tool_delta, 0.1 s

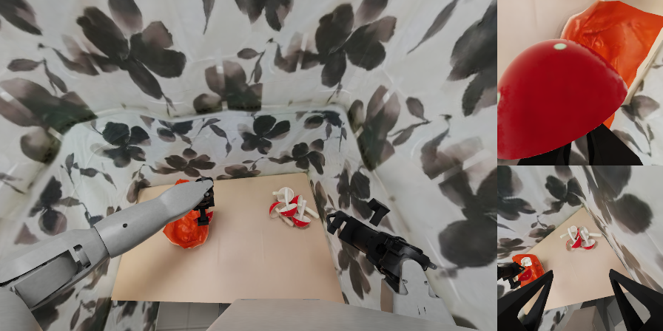R 283 586 156, -8 82 57, 85 36 -39, 89. L -226 821 301, -31 95 2, -93 -30 -20, 17. Base. Head 0 58. Camera 978, 0 84 54, 100 0 0

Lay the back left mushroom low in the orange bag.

R500500500500500500499 L505527504495501498483 B500500500
